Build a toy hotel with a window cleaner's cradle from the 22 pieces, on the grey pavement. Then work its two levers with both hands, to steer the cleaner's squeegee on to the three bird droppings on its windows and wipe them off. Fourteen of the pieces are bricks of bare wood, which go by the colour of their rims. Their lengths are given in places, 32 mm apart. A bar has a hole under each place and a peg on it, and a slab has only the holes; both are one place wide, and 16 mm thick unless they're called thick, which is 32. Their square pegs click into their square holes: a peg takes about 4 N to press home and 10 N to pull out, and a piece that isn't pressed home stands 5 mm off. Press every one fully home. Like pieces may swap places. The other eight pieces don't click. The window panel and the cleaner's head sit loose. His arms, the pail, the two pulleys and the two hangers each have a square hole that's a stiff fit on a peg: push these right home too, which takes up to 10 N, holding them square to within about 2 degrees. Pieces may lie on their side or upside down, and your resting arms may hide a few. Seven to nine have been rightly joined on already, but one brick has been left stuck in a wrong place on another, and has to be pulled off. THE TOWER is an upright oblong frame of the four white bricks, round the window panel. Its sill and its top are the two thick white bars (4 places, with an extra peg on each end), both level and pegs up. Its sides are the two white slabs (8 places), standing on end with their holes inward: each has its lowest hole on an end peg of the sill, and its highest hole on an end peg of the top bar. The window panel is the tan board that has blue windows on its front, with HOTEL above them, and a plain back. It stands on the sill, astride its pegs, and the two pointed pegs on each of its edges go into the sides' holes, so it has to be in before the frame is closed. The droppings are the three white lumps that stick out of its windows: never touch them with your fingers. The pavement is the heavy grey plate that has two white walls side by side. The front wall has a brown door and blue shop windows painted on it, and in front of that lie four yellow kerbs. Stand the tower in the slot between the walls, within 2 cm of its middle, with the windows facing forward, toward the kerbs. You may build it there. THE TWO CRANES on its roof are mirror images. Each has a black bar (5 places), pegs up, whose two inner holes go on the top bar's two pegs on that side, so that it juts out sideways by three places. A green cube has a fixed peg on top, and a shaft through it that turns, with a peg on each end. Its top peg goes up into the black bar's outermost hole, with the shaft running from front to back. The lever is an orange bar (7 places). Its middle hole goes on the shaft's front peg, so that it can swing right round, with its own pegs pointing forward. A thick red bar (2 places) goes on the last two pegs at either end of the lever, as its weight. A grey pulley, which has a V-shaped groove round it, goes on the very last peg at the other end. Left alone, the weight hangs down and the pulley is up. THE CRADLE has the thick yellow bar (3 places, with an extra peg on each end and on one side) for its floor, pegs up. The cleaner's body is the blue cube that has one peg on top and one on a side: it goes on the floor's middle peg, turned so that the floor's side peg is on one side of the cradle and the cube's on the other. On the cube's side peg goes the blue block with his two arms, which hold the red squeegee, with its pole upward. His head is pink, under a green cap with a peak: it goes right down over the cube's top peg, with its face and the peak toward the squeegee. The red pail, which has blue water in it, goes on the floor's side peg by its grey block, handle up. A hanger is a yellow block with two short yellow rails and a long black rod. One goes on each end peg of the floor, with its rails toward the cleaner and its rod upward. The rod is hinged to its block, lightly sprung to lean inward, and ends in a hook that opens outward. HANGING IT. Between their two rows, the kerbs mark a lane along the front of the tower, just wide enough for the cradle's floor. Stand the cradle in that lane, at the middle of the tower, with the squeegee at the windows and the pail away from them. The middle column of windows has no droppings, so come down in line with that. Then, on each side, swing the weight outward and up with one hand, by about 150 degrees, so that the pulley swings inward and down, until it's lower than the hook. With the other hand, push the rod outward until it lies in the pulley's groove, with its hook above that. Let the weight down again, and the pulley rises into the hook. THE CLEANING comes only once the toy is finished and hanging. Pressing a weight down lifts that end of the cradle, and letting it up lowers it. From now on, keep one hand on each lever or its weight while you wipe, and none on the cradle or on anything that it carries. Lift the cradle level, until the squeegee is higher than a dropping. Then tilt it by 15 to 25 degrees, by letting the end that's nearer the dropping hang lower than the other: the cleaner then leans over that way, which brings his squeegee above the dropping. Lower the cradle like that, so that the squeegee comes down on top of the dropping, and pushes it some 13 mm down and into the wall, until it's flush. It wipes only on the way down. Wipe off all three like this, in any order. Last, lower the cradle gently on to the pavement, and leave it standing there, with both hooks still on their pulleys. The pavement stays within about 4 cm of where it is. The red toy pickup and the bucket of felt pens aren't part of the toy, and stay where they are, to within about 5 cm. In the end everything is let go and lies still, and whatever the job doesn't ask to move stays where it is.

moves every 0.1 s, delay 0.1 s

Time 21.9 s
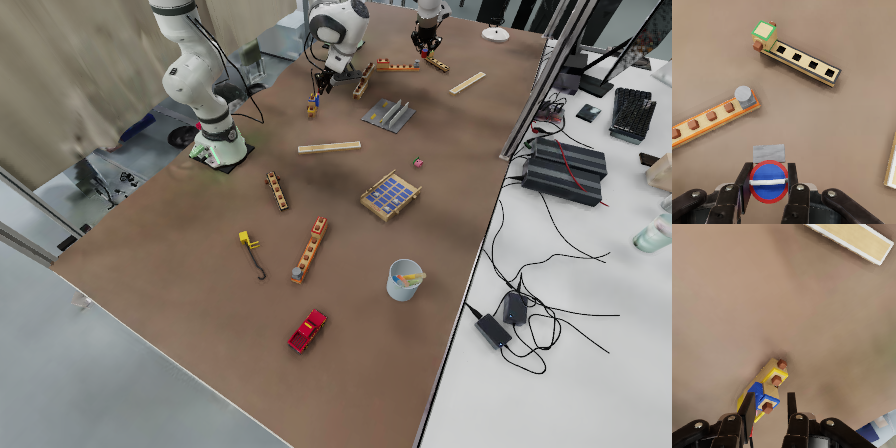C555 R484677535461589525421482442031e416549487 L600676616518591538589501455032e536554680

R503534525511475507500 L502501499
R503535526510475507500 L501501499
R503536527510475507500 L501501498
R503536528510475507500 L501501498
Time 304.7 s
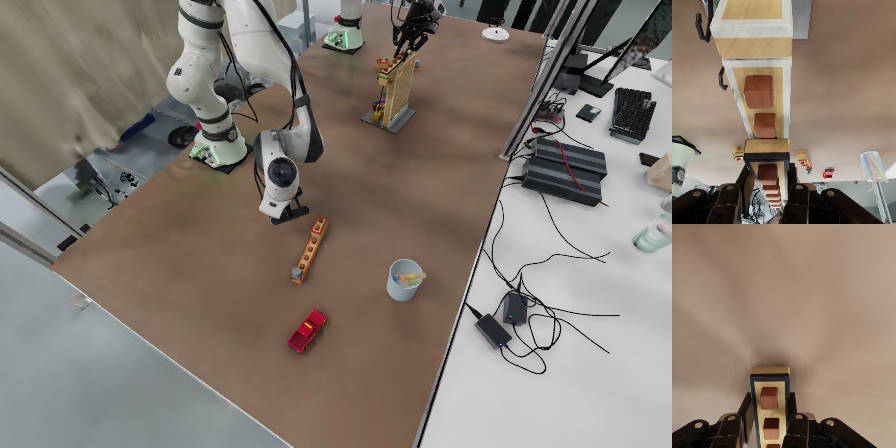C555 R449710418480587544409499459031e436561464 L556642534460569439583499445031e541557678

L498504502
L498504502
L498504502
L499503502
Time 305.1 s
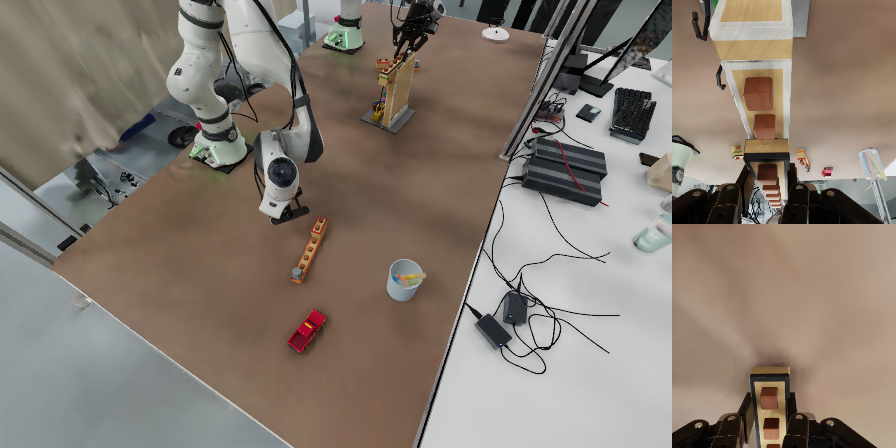C555 R449710418480587544409499459031e436561464 L556642534461568439583498445031e541557678

L500503502
L500503503
L500506503501501500490
L499509502502501500490
L499512503
L499514503
L499514503
L499514502
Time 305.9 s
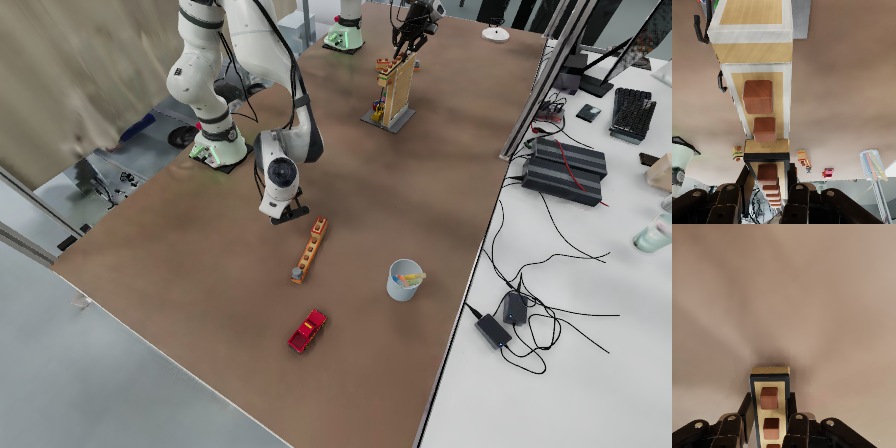C555 R449710418480587544409499459031e436561464 L556643534461569439583498445031e542557678

L500514502
L500514502
L500514502
L500514502
L500514502
L500514502
L500514502
L500514502
L500514502
L500514502
L500514502
L500514502
L500514502
L500514502
R500488501 L500507501
R500476501 L500500499500500500490
R507464507500502500490 L500500499500500500518
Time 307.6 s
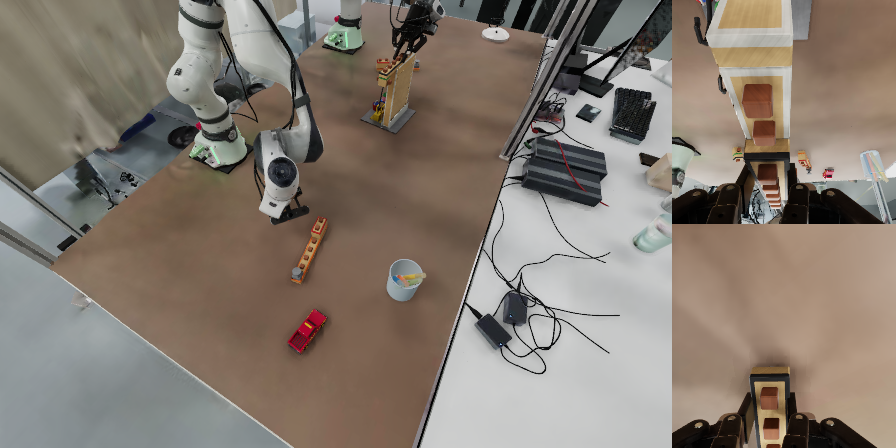C555 R448709419478587544409498458031e434560464 L556643534461569439583498445031e542557678

R517453511499505499490 L500500499500500500518
R521455512499506498490 L500500499500500500518
R525455517498507498490 L501498498499500500510
R526456521498509498490 L502493497
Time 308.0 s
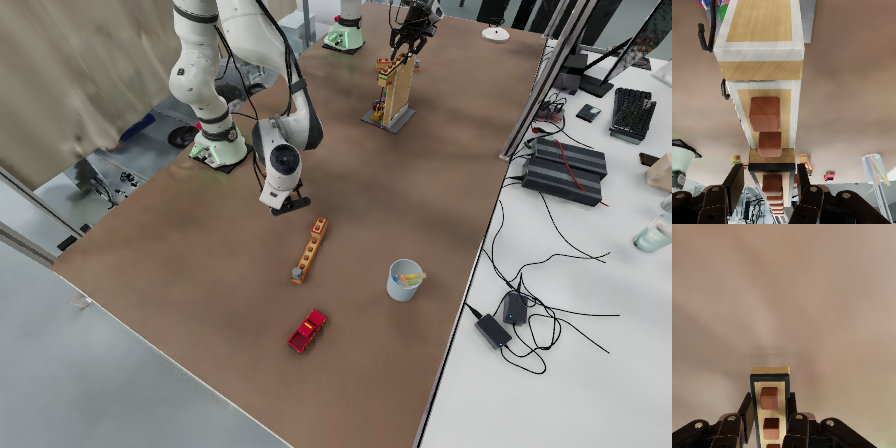C555 R450701421478587543409497459031e429556467 L555645535460569440583499444049e542557678

R528455524498510498490 L502492497
R524462520499508498490 L502492497
R524461520499508498490 L503490499
R524460520499509498490 L504489502
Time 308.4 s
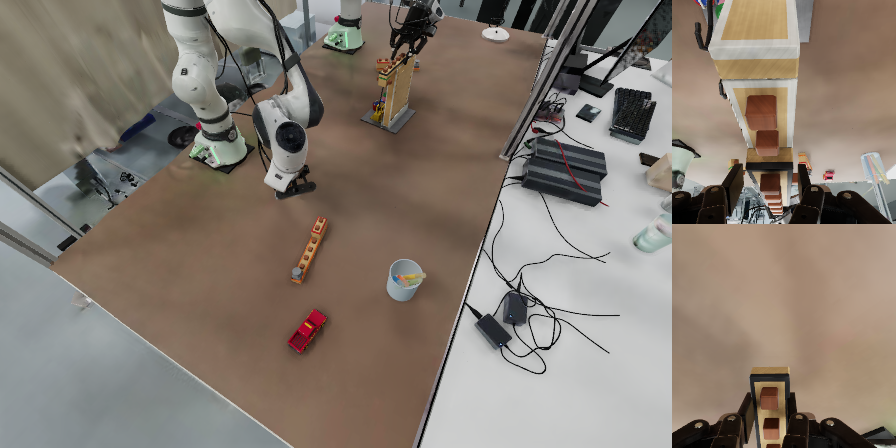C555 R456693428480589542407496464031e418550470 L555645535461569439583498445049e542557678

R527456522498510498490 L504490505
R523462518499509498490 L502492506
R523460519499509498490 L501490509
R524459520499509498490 L501488512
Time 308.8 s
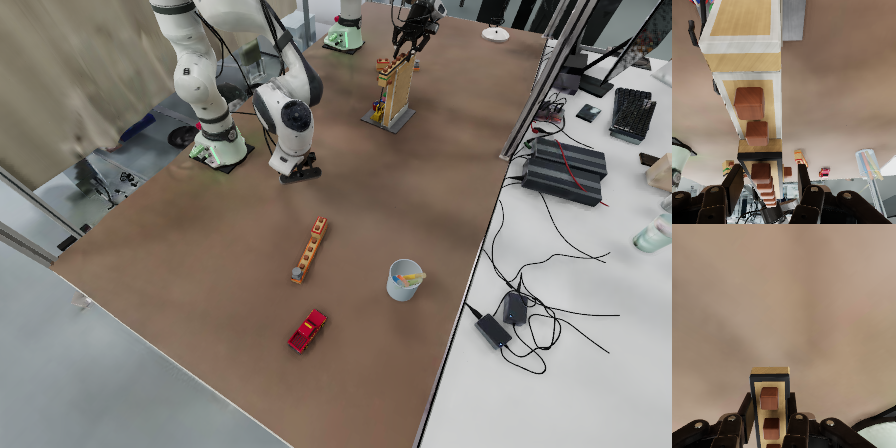C555 R463684435483590541404496471031e406546470 L558642535462568438584497446049e542556679

R526456523498510499490 L502486516
R522462518498508499490 L501488515
R523461519498508499490 L502487518
R523460519498509499490 L503487521
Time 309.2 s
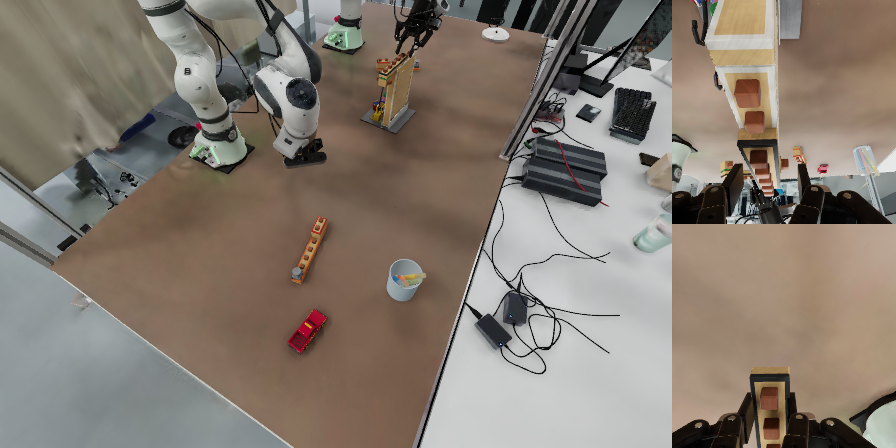C555 R468677441486590540403495476031e397545469 L559639536462568437584497446049e541555680

R525457522498510499490 L504486524502502500500
R520463517498508499490 L502489522503502500500
R525455522498509500490 L508481532504506498500
R530447527497511500490e475500505 L514474542505509495500
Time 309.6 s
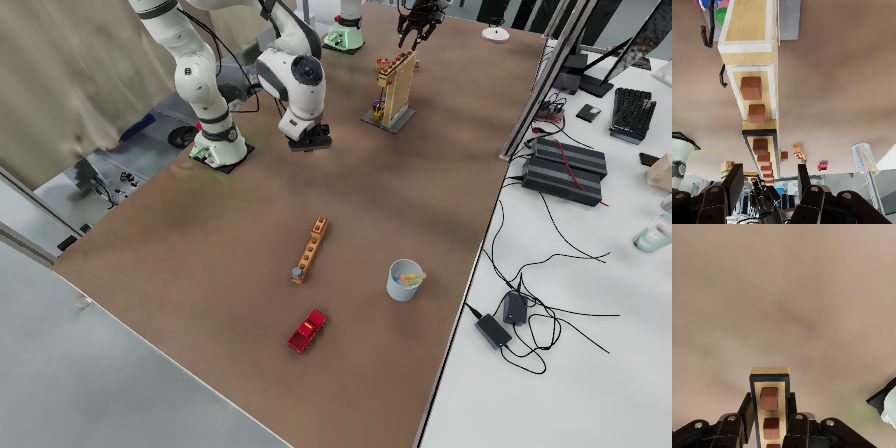C555 R474669448489591539402495482031e390544469 L561634539461568438583497445049e540553684

R533445528497511500490 L517486551505511494500
R533445526497511500490 L517500554506512493500
R529448521498511500490 L513516555506512493500
R521459512499510500490 L506520544506509494500
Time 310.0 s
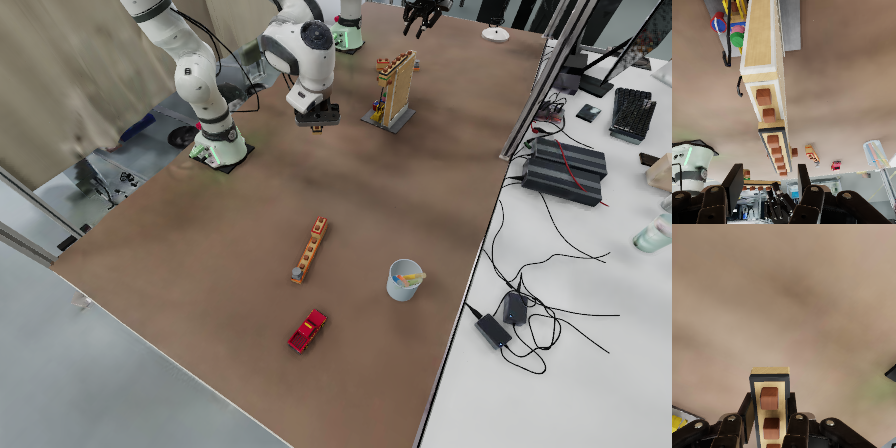C555 R484656460492593536401495491031e385544470 L567629551458571443576494436049e537550689

R521460513499509500490 L504525543506509495500
R523459516499510501490 L503527545506509495500
R527455520499510501490 L504530549506510494500
R523461517500508500490 L504524542505508495500
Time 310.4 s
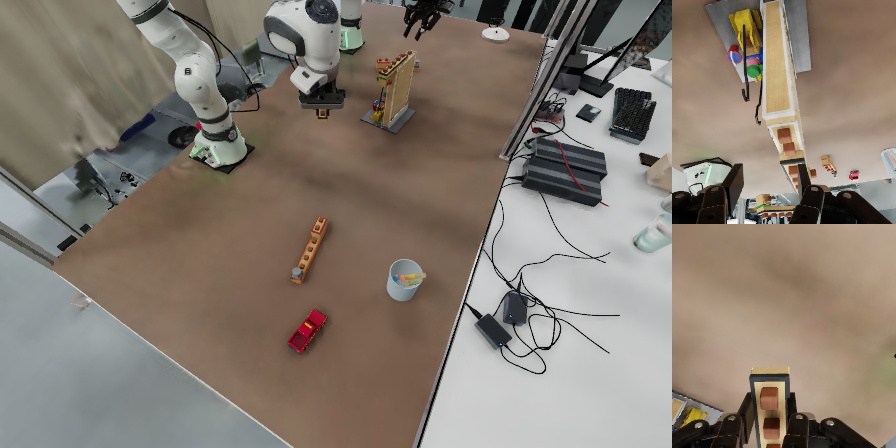C555 R489648464494594534400494498031e383544471 L568637560456573448571493430049e536550691

R524460519500508500490 L504525544505509495500
R525458521501509500490 L504526546506510495500
R528454525500510500490 L505529550506510494500
R524460522501509500490 L504522542505508495500
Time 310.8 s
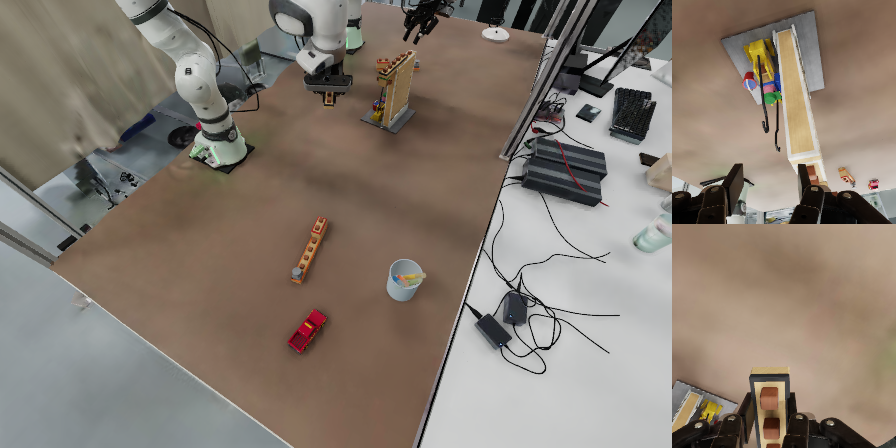C555 R494641469496595532400495503031e383544472 L569643568455576453565492425049e536549692

R526461524501509500490 L504523543505508495500
R528462526502509501490 L504524546506510495500
R531460530502510501490 L504527550506511495500
R527466524502508501490 L503521542505509496500
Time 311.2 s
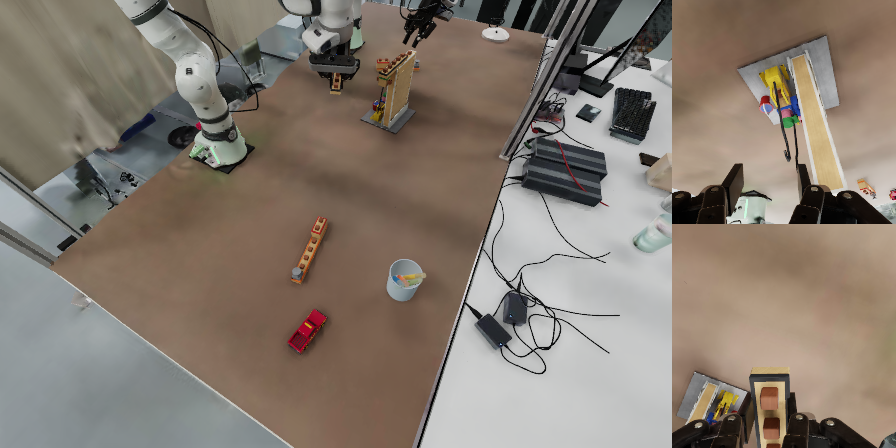C555 R500632477499595530401496510031e384544473 L571652579454579459558491419049e536549694

R531471527501509501490 L504522543505509496500
R534476529501509501490 L504523545505509496500
R539477534501510501490 L504526550505510496500
R535480528502508501490 L503520542505508497500
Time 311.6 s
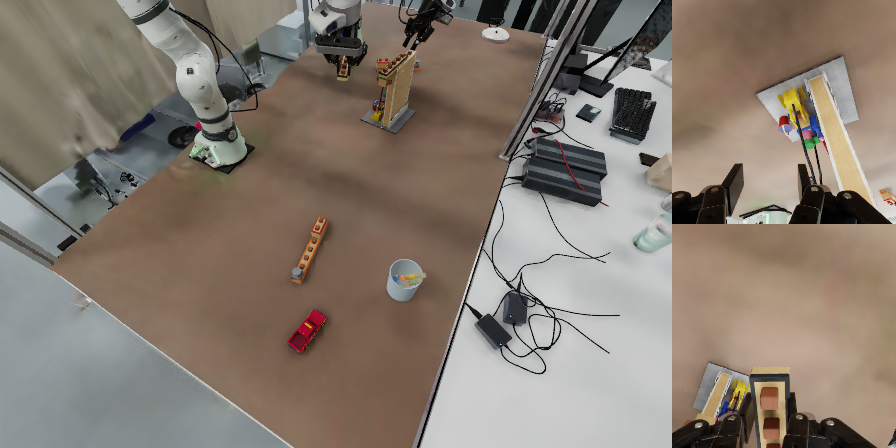C555 R505627483500596528401496515031e386544474 L573658587454581463552491415049e536548695

R538484530502509500490 L503521543505509498500
R541487531502510500490 L503522545505510498500
R545488535502510499490 L504525549505512498500
R539489530502508499490 L503520541505509498500
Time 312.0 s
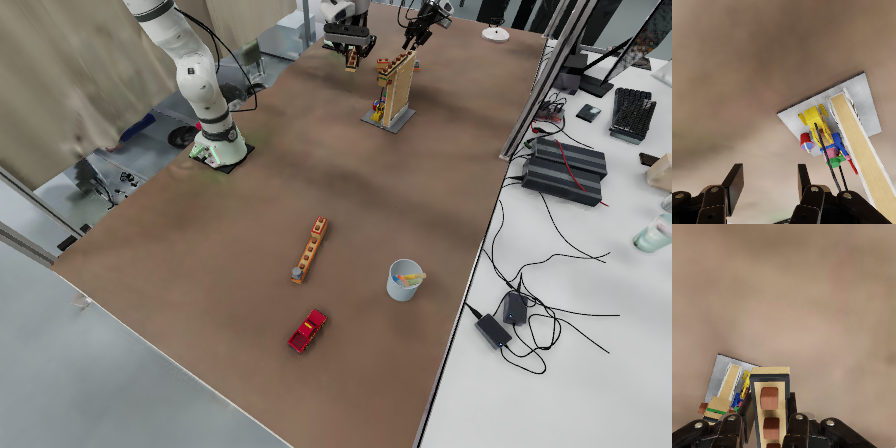C555 R513625493502596527403496522031e392544477 L575666598453583469543491410049e537548696

R540490531502509499490 L503521541505509498500
R541490533502509499490 L503523542505510499500
R545489537502510499490 L504527546505512499500
R539490531502509499490 L504522539504510500500
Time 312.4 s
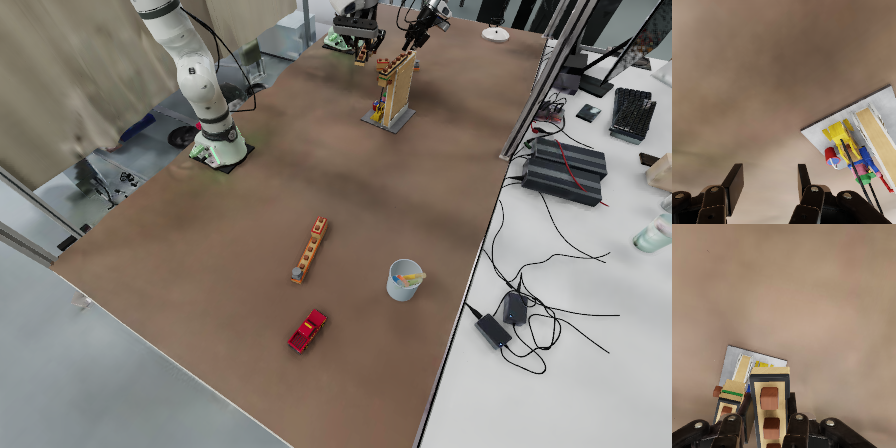C555 R520625500504597526404496527031e398544480 L576671606452584474536492407049e538549696

R540490533502509499490 L504524539504510500500
R542490534502509499490 L504525541504510500500
R545490538502510499490 L505529545505511500500
R539490532503508499490 L504523537504509500500
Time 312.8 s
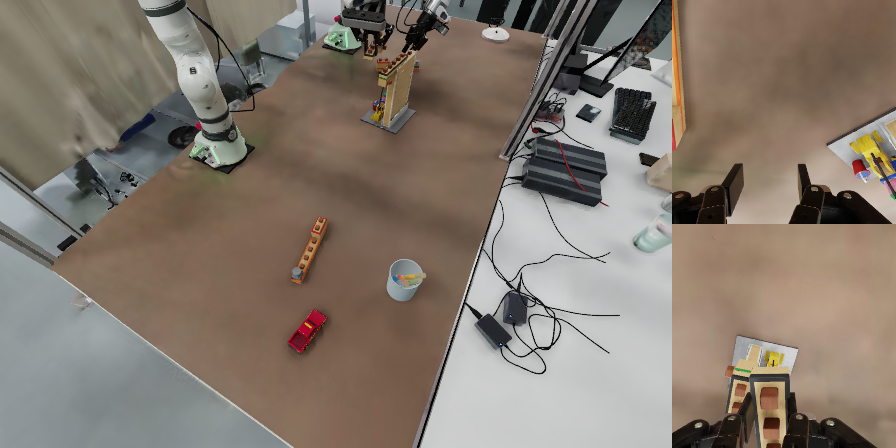C555 R529625510506597524406498534031e405545483 L577679617451585481527493404049e541549697

R540491534503508499490 L505524537504509500500
R542491535503509499490 L505526539504510499500
R546490539502510499490 L506529544505512499500
R539491533502508499490 L506524536504509499500
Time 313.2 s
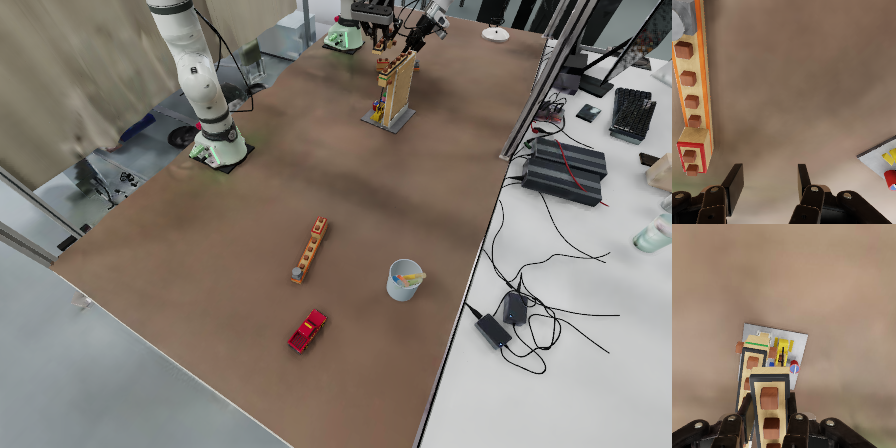C555 R537625519509597523408499540031e412547487 L579686627449585487518495402049e544550697

R541492535502508499490 L507525536504509499500
R542492535502509499490 L507527538504510498500
R546491538502510499490 L508530543504511498500
R539492532502508499490 L506525536503509498500
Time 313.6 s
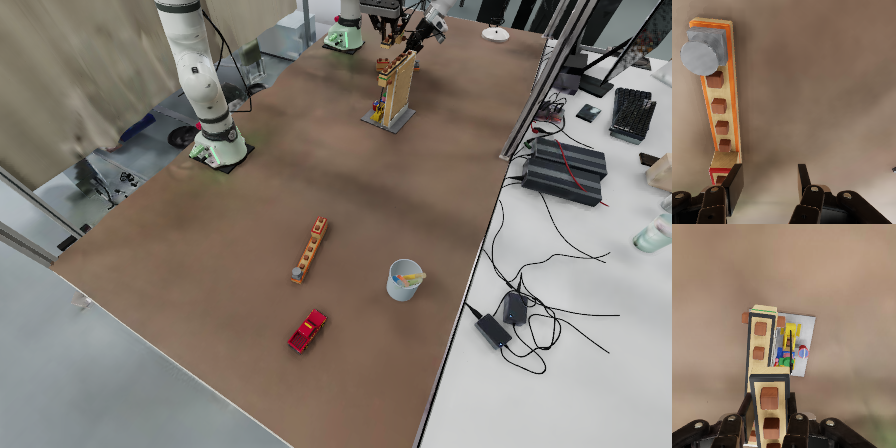C555 R545625528511597522411499546031e419550491 L580693636449586493509497400049e547552697

R540493534501508499490 L505522532503508499500
R541494535501509499490 L504519529503507499500
R544493538501509499490e542526516 L504518529503507499500
R537494531501507500490e536523512 L504515524503506499500
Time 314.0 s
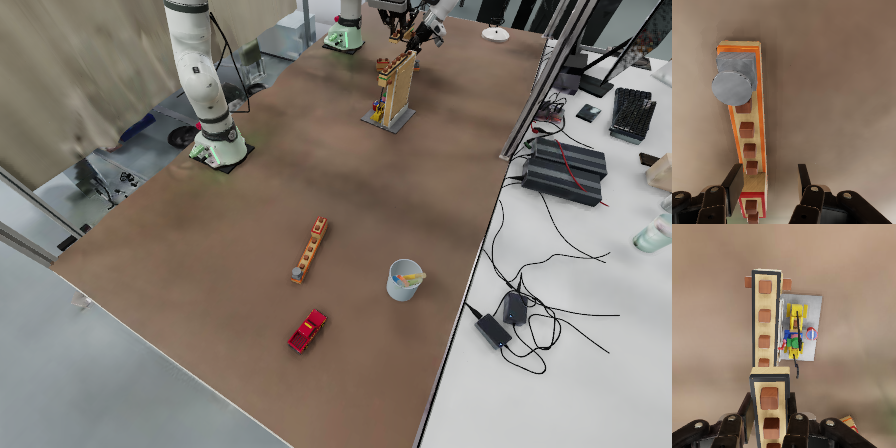C555 R553625538513597521414500551031e426554495 L581698643449586496503497400049e550553697

R536501528500506500490 L503510519503504499500
R535508525500506501490 L502506513503503499500
R532516522501505501490 L501504511503502499500
R529521521501504501490 L501503510503502499500
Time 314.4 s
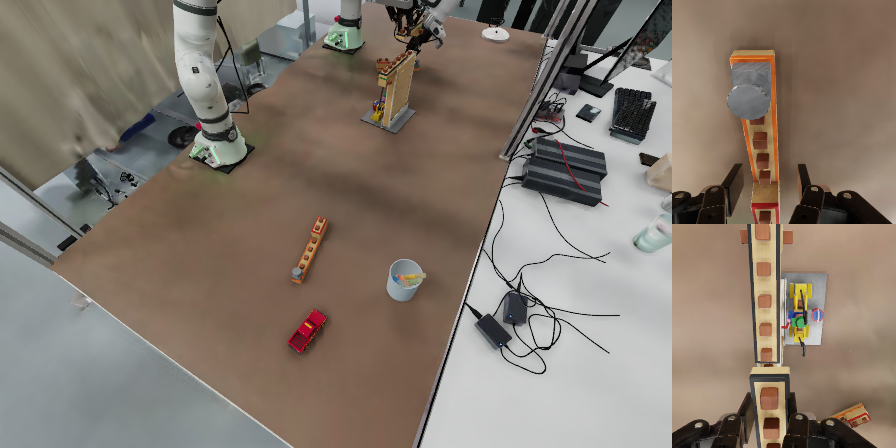C555 R559627545514597520416501554031e433558499 L582700645449586498501498400049e552554697

R523515514501503500490 L501503510503502499500
R521513512501503500490 L500503508
R518510511501503499490 L500502505
R517509511502503499490 L499501502
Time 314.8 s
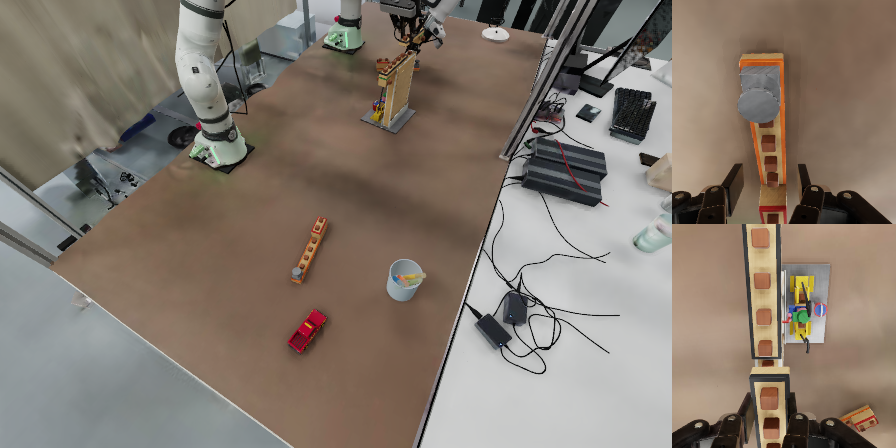C555 R563635549513597519416500555031e439563502 L582701647450586500499499400049e552554697

R515506510502502499490
R513505507502502499490
R511503505502502499490
R510503503502502499490
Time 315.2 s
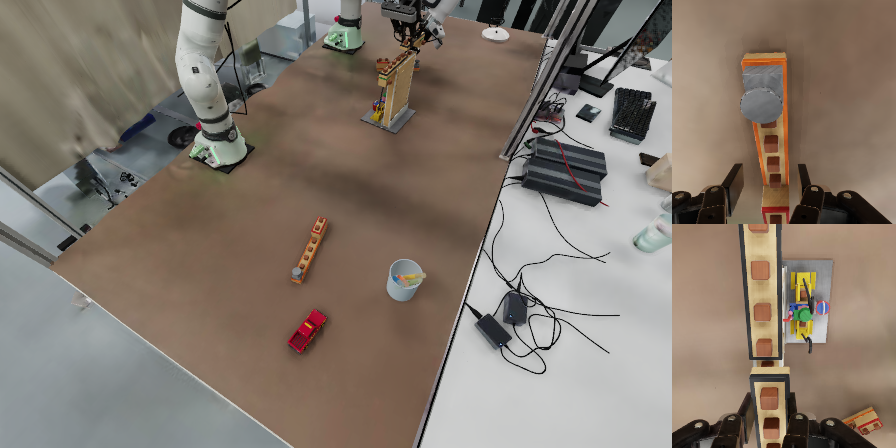C555 R565639551513597519417500555031e440565503 L582701647450586501498500400049e552554697

R508503503502502499490
R507504502502502499490
R506505501502502499490
R505504501502502499490
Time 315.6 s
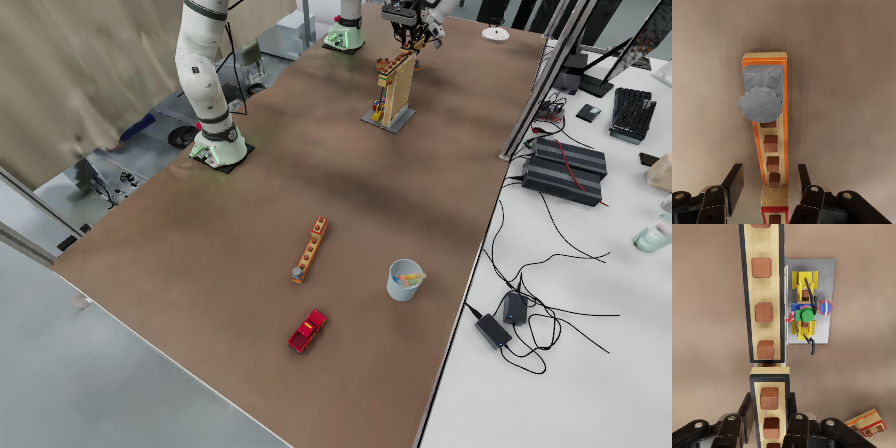C555 R565641551513597519417500555031e441565503 L582701647450586501499500400049e551554697

R505501502502502499490
R505499502502502499490
R505497503
R505496503
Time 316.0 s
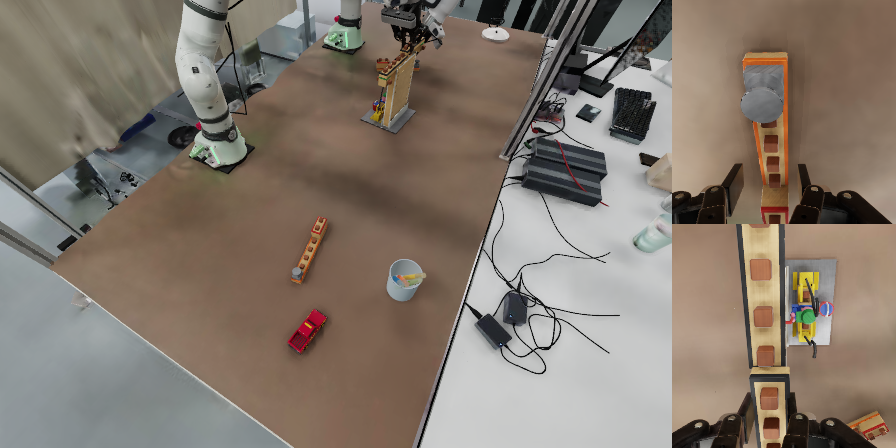C555 R565643550513597519417501556031e441565503 L582701647450587501499501400049e551554697

R505496503
R505496503
R504496503
R503496502
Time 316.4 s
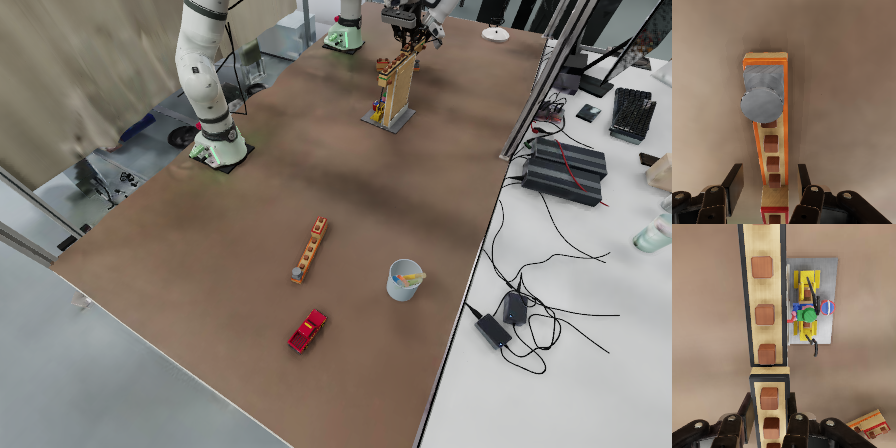C555 R566643551514597519417501556031e441565503 L582701647450587501499501400049e551554697

R503497502
R502497501
R502498501
R501499501
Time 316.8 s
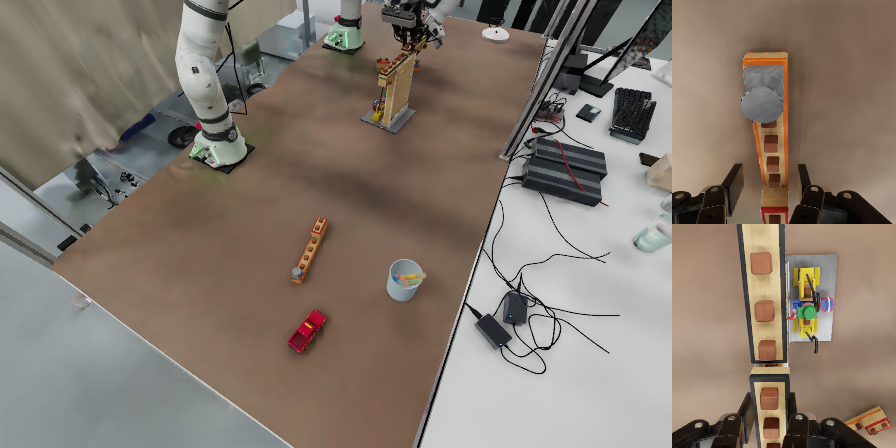C555 R566642551515597520418501557031e441565503 L582701647450587501499501400049e551554697

hold
hold
hold
hold
hold
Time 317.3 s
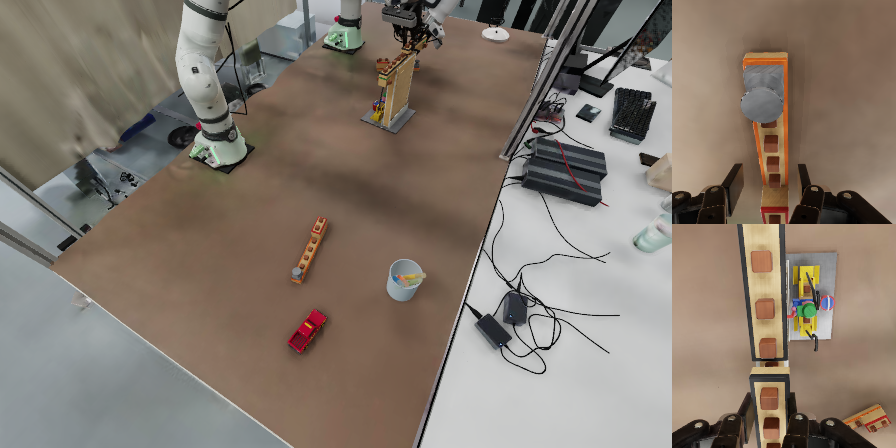C555 R566642551515597520418500557031e441565503 L582701647450587501499501400049e552554697

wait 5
R500501499501499499490 L496507500
R500503498 L492514501
R500504498502499498490 L489518501
R500504498502499498490 L489518501
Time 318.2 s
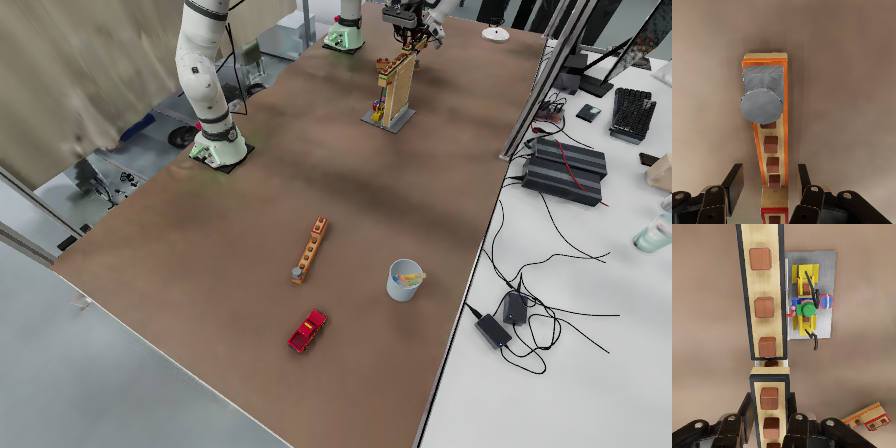C555 R567642551514597521418500558031e441566502 L581702647450587501499501400049e552554697

R500505498501498498490 L489517500
R499506498501498498490 L490516500
R499506499501498498490 L491515500
R499506499500498497490 L491514500
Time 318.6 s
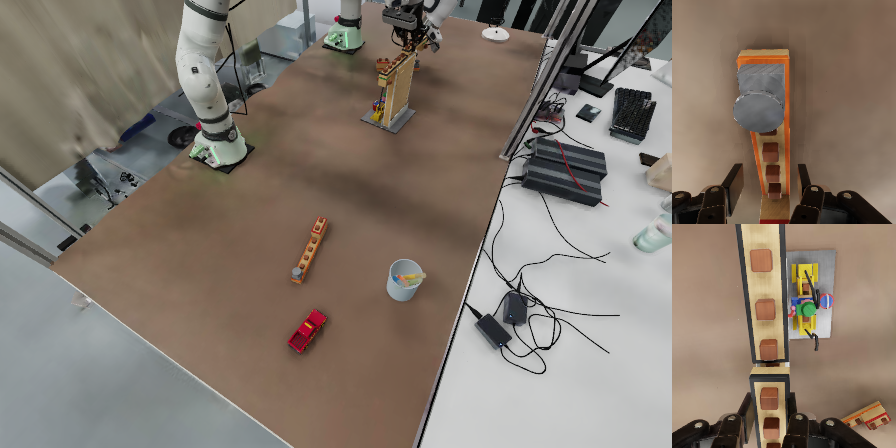C555 R567643551514597522419499558031e441566502 L579706648450586501499501400049e554555696

R499506499500498497490 L491513499
R499507499500498498490 L491512499
R498509498 L491513499
R498508498 L492511499
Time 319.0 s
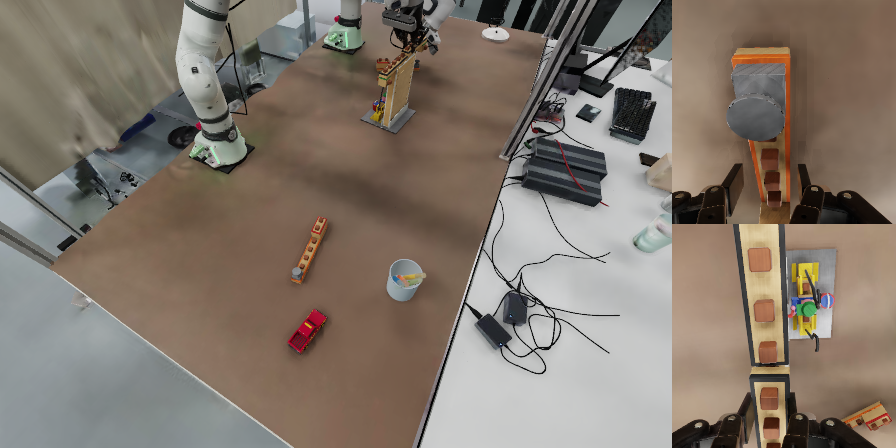C555 R567644551514596522419499558031e441566502 L578708648450586501499501400049e555556695

R498508498 L493508499
R498508498 L494506499
R498508498 L494505499
R498508498 L495504499
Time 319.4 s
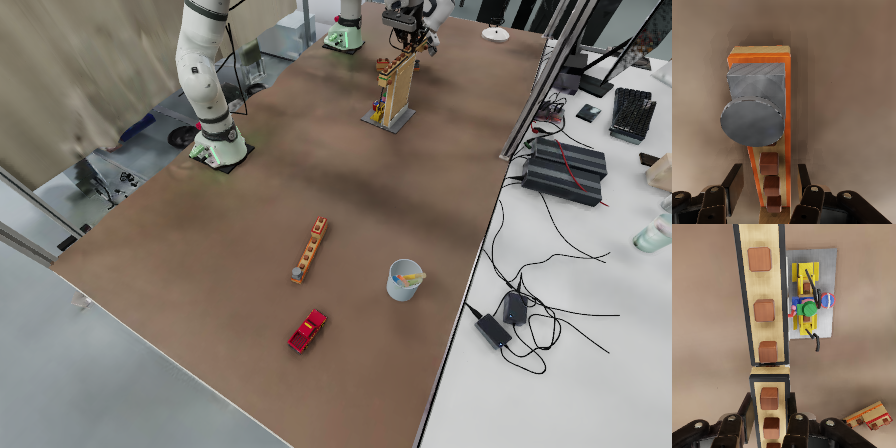C555 R567644551515596522418500558031e441566502 L578709648450586501499501400049e555557695

R496508498 L495504499
R494508498 L495504499
R494508498 L496503499
R494508498 L498501499
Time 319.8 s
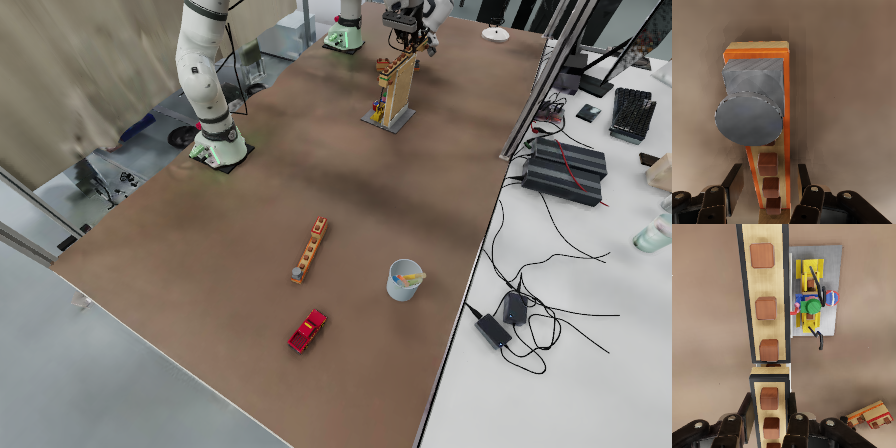C555 R568644551517596523418501557031e441565502 L577710648450587502498501400049e555557695

R494508498
R494508498
R494508498
R494508498
R494508498
R495505498 L500499499499499500460
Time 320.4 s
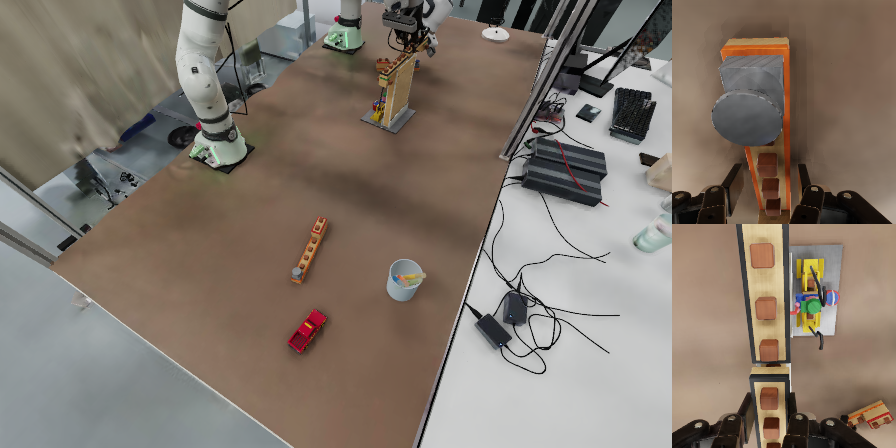C555 R568644551517596523418501557031e441565502 L576711648450587501499501400049e556557694

R496502498 L500499499499499500460
R496499498500500502490 L500499500499500500460
R497496498 L500499501500500500465
R497498498 L500500501500500500469
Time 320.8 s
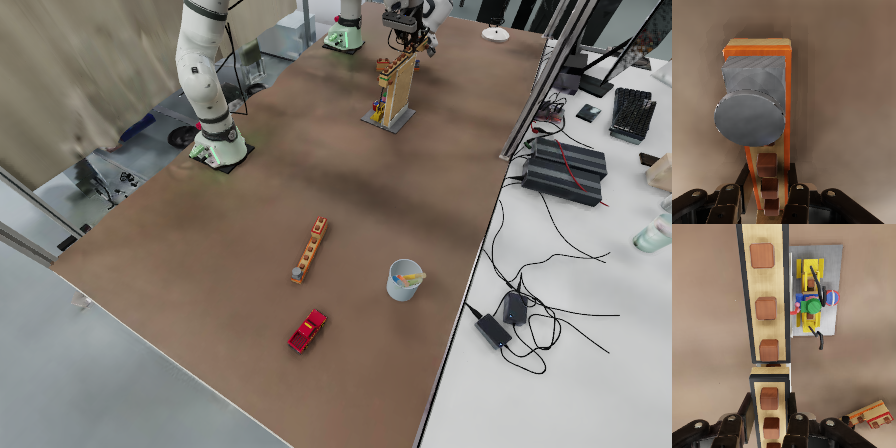C555 R568644551517596523418501557031e441565502 L576711647450587501500500400032e556557695

R497499498 L500499501500500500469
R497499498 L500499501500500500469
R497499498
R497499498
R497499498
R497499498
R497499498
R497499498
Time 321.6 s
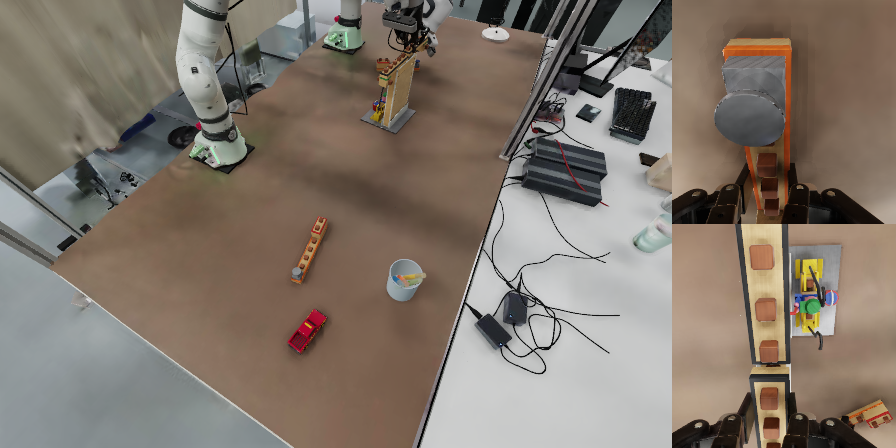C555 R568644551516596523418500557031e441565502 L577711647450587500500500400032e556557695

R498499499
hold
R501498500
R503497501
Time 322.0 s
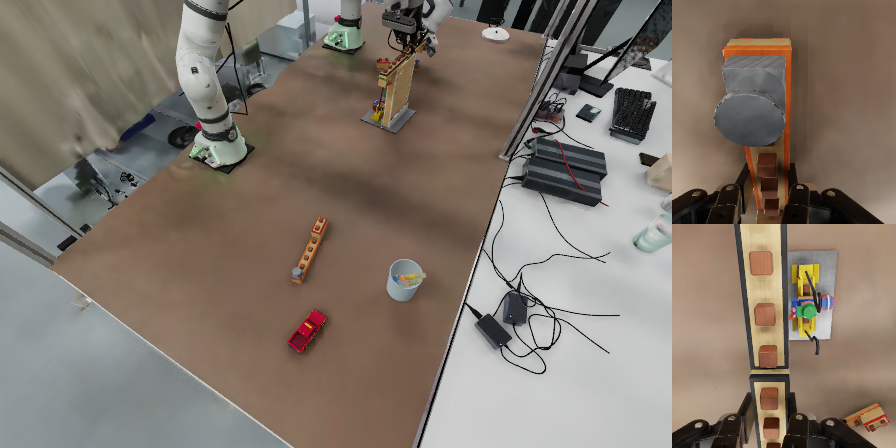C555 R566644550514596523418499557031e441565502 L576711647450587500500500400032e555557695

R503497501
R503497501
R501501501501500498490
R500505500
R499508500
R498511499
R498509499
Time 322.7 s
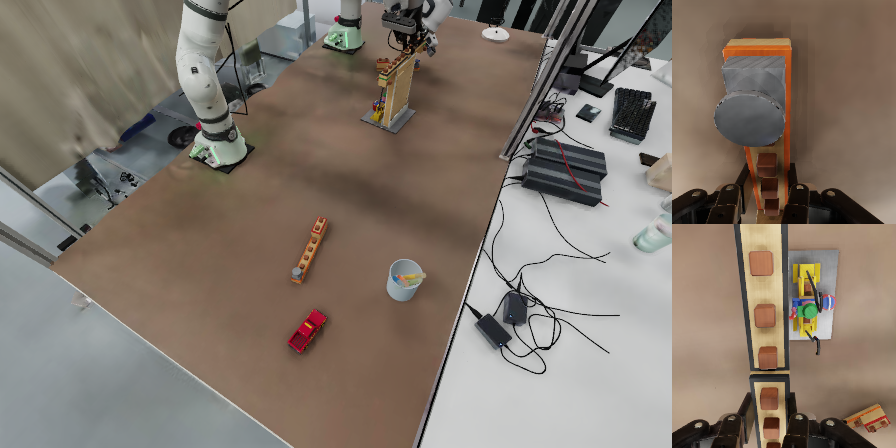C555 R567645550515596523418499557031e441565502 L576710647450587500500500400032e555557695

R496511498500500500490
R495514498
R495514498
R495516498
R495519498
R494519498
R494518498
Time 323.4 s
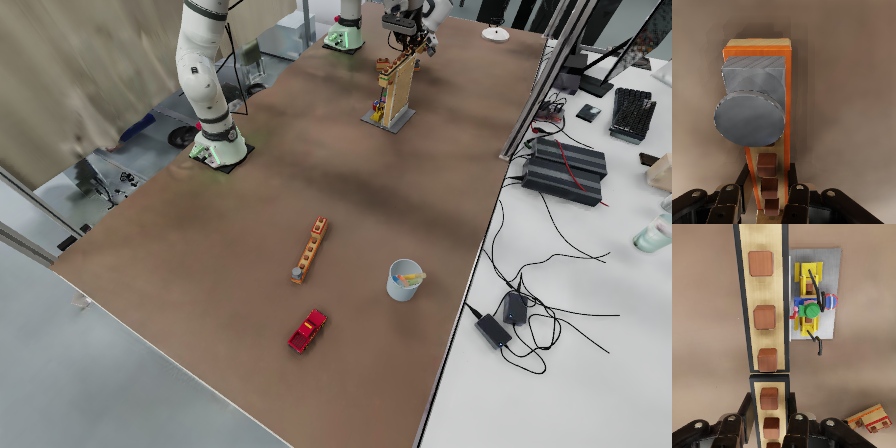C555 R567646550516596523417500556031e441565502 L576710648450587500500500400032e555557695

R494517498
R494516498
R494516498
R494516498
R494516498
R494516498
R494516498
R494516498
R494516498
R494516498
R494516498
R495518498499500502490
R497519498
R497519498
R497519498
R497519498
R497519498
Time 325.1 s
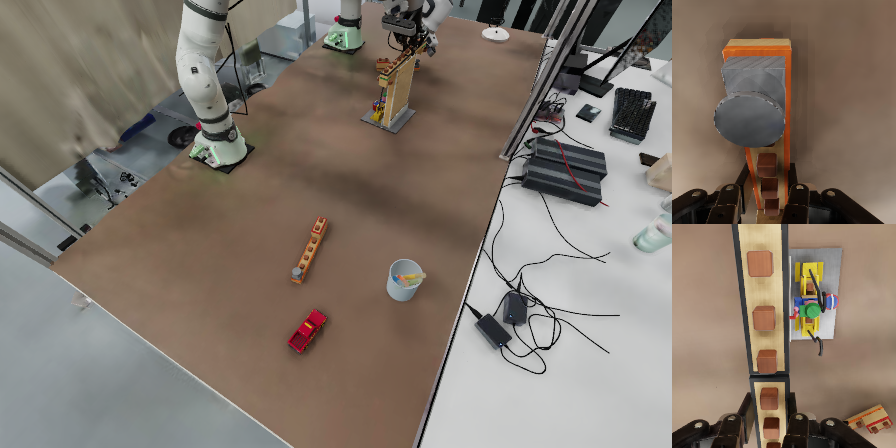C555 R567646550515596523417500556031e441565502 L576710648450587500500500400032e555557695

R497518498
R497517498
R497517498
R497517498
R497517498
R497517499
R497517499
R497517498
R497517498
R497517498
R498513499 L500488500
R498509500 L500476500
R498509500 L505465502504503494490
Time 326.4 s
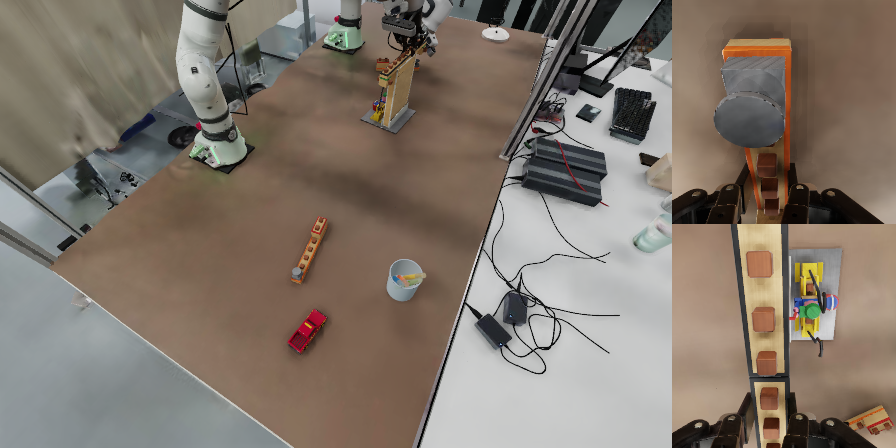C555 R567647550516596523417500556031e441565502 L576709648449586501499501400032e553555695

R498509500 L510458503508506488490
R498509500 L513460505513508482490
R498509500 L513464506516508479490
R498509500 L513469503516508477490
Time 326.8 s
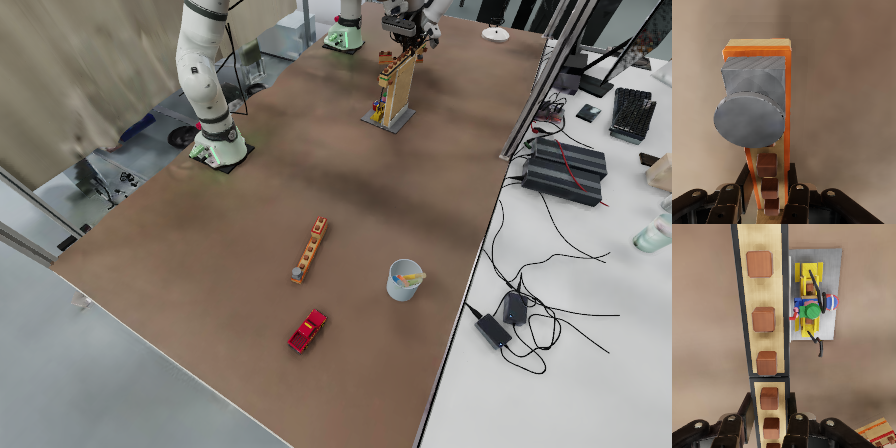C555 R567647550516596523417500556031e441565502 L580698649461591513491510401032e545551697

R498509500 L514472501515508476490
R498509500 L516473497512508475490
R498509500 L518473493510508474490
R498509500 L518471488507508473490
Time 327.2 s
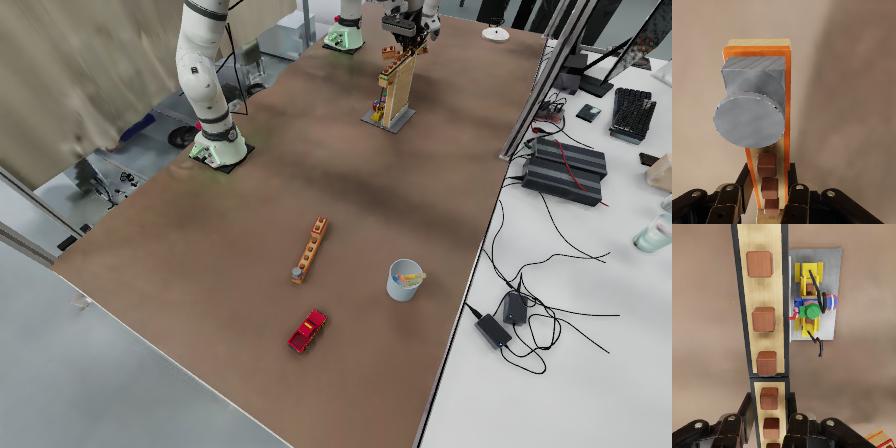C555 R567647550516596523417500556031e441565502 L585690648485595528485526405032e535548697

R498509500 L518470483505508473490
R498509500 L517470477502508472490
R498509500 L516470472499509472490
R498509500 L513470467496509472490
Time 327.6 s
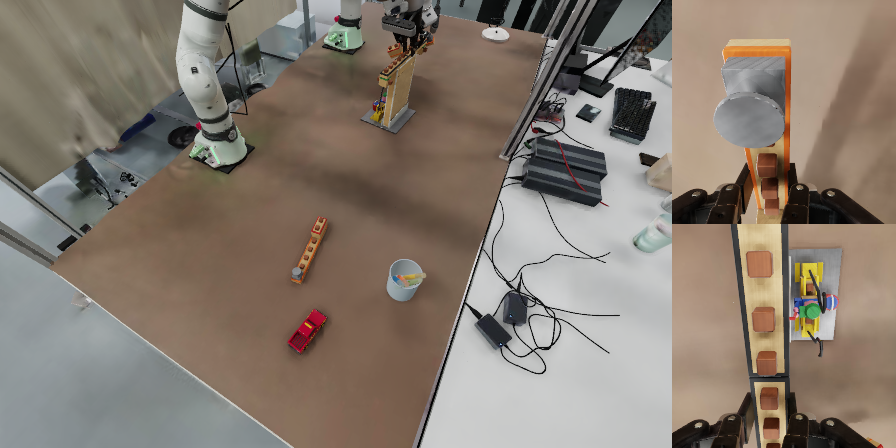C555 R567647550516596523417500556031e441565502 L591681643513593534483536408032e528546698

R498509500 L511470462493510473490
R498509500 L506471459491510474490
R498509500 L503472456489511476490
R498509500 L500480466490508482490
